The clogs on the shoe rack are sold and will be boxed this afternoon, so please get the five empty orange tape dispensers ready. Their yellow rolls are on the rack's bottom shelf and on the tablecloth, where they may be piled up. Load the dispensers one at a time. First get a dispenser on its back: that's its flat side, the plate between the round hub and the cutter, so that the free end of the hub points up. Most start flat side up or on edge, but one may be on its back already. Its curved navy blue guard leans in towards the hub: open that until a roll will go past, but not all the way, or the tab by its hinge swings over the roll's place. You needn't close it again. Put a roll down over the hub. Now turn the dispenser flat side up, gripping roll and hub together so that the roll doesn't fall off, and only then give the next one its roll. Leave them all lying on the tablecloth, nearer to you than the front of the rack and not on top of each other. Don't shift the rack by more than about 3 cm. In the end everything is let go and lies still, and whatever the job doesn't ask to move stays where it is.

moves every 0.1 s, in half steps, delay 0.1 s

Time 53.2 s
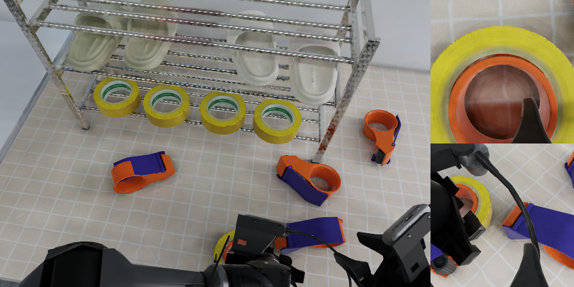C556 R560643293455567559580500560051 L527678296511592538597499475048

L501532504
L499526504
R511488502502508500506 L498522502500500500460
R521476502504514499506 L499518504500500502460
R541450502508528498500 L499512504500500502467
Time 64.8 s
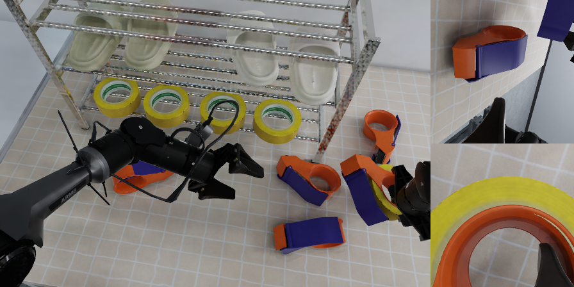C556 R606667318528595514515510402032 L519642322585551488552414498085

R579528508497500466490 L519572482553542518500
R558532506499500476490 L517570484553542520500
R540532504499498484490 L517570484555542519500
R529532502498498488490 L517570484555542517500
R520526500498498492490 L517570484555542517500
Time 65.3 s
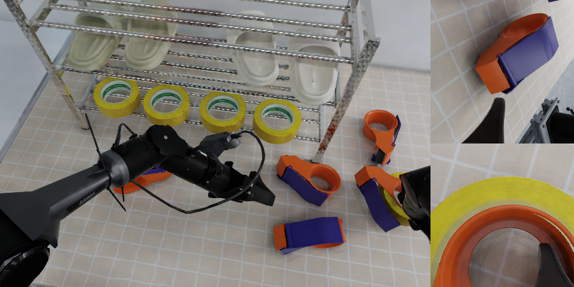C556 R615677319541590510514504401032 L524649317577562485549427452085

R518522496499498494490 L518570486555542517500
R515518495 L518570486555542519500
R513516495499498496490 L518570486555542519500
R509516494 L516570487555542517500
R507516493 L514572487557544517500
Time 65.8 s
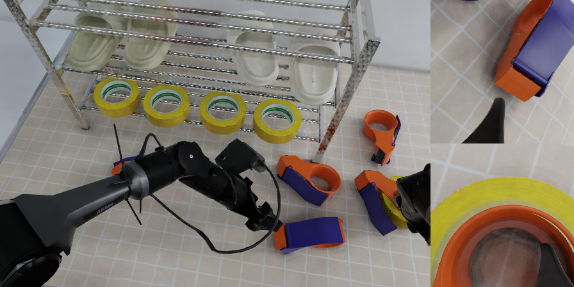C556 R617680319544589510515504401032 L529657313569572489533455417085

R505514493496498501526 L513570485557542517500
R505514493496498501526 L513572483555542519500
R506514491496498499520 L507570486547536519500
R508508488 L504566489538530517500
R508506488 L498558492528522515500
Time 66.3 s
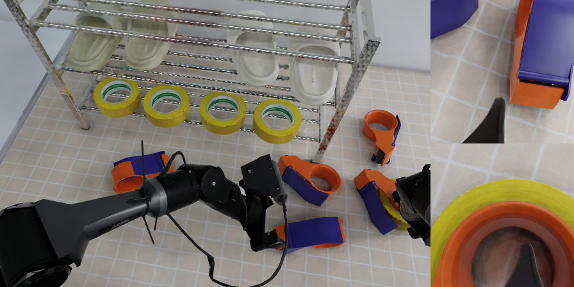C556 R616681319543590511514505401056 L534663310563577498510489401085

R508504490495498497500 L495552495521516514500
R506484491495498497500 L493548495515512513500
R505466493495496497500 L491546496513510512500
R500436492495496497500 L489542498508506511500
R498410488495496497500 L489542498504504509500
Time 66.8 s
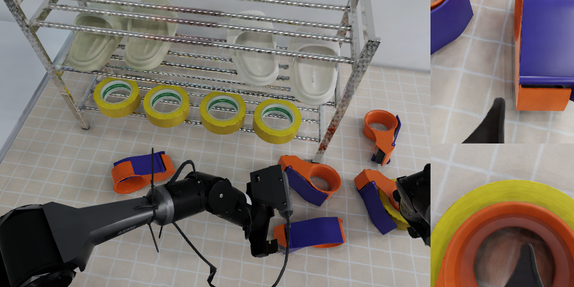C556 R616678320542590512513507401056 L535664309562578501503499400085

R490386484495496495494 L487540499502502510500
R486372480493496497494 L487540499502502510500
R485386479491496498500 L487540499502502510500
R489406478491496498500 L487540499502502510500
R493434477491494498500 L487538499502502510500
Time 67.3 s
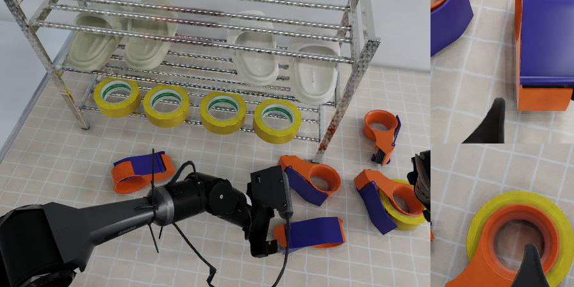C556 R613656320543590512513508401051 L535665309562578501502500400085

R496450480491494498500 L487538499502502510500
R498464482491496498500 L487538499500502510500
R501470484493496497500 L487538499500502510500
R503478485493496497500 L487538499502502510500
R503484487495496497500 L487538499502502510500
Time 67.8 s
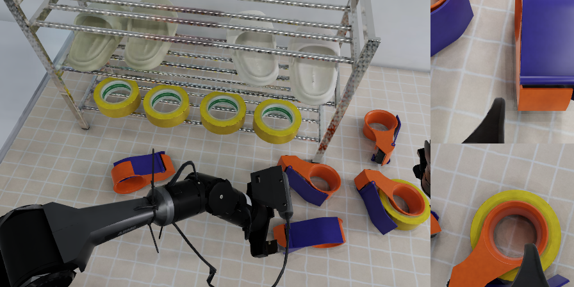C556 R612649319542590512513507401051 L535665309562578501502500400085

R503488487495496497500 L487538499500502510500
R503490487495496497500 L487538499502502510500
R505492487493496497500 L487538499502502510500
R505492487493496497500 L489538498500502510500
R505492487493496497500 L487538499502502510500
R505492487493496497500 L487538499502502510500
R505492487495496497500 L489538498500502510500
R506492489495496497500 L487538499502502510500
R506492491495496497500 L487538499502502510500
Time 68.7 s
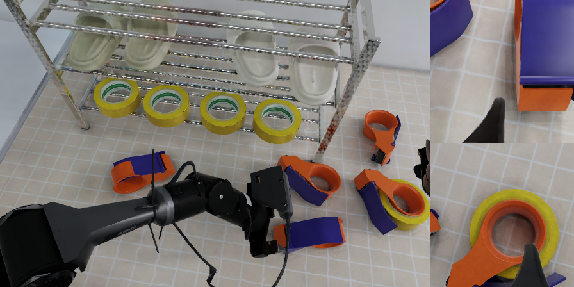C556 R611649318542590512514506401051 L535665309562578501502500400085

R506494491495498497500 L487538499502502510500
R506494491 L487538499502502510500
R506494491 L487538499502502510500
R506494491 L491532498500502508500
R505494493 L496520499
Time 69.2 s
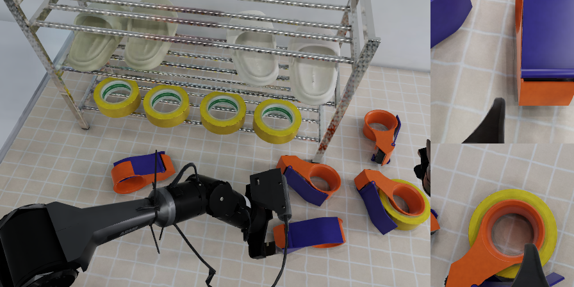C556 R611649318542590511514506401051 L534668309559580501501500400085

R507494493 L498508498
R507494493
R507494493
R505494493
R504494491
R505496493
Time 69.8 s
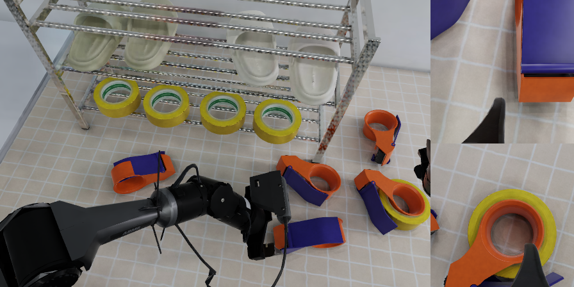C556 R611649318542590511514505401051 L534669309559581501501500400085

R505496495
R505496495
R505496495
R494492491500492500485 L510510500500498498500
R483490489502486502485 L520520500
R459486482507472507493 L533532501501496496500
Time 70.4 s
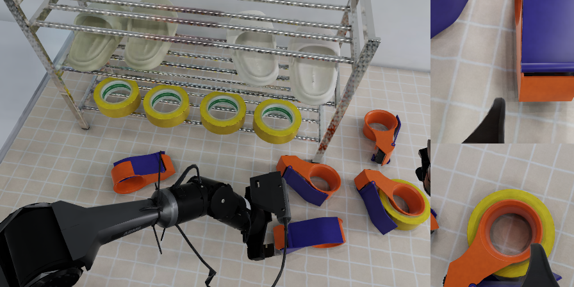C556 R611647317542590512517506402037 L534671309558581501501500400085

R439486480511462512500 L544536503500494492500
R417482476516450517500 L546532505500494492500
R405478475521444520500 L542526506500496492500
R398474472523440522500 L536516507501496494500
R394474471523438522500 L532510508501496494500
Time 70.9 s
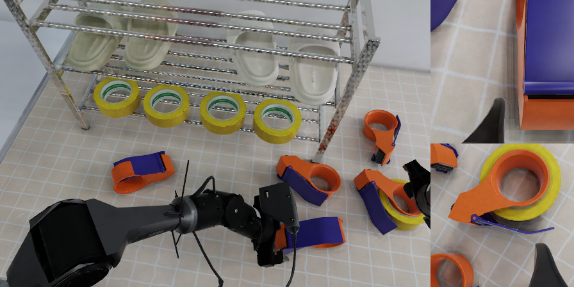C556 R595642310524592532545519413036 L540680308559580501502500400085

R394472471523438522500 L526506507499496494500
R394472471522438520500 L522504508499496494500
R394470471524438519500 L520500506499498496460
R394470469525438521500 L518496507501498496460
R394470469525438521500 L515492505501498496460
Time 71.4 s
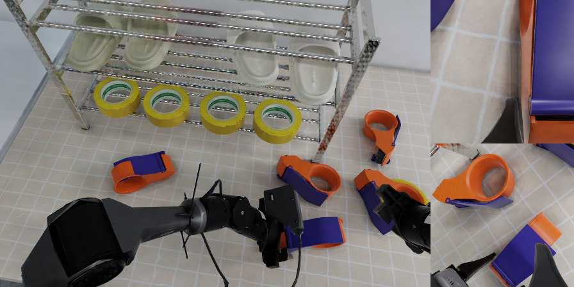C556 R574636303492587549572539443036 L543683308560580501502500400056

R395470467523440522500 L513492503501498496460
R412474471520450518500 L511492506501496496460
R427478474517458515500 L511492506499498496460
R447486480512468510500 L511468506499496494490
R460492484508476509500 L512444508498496492490
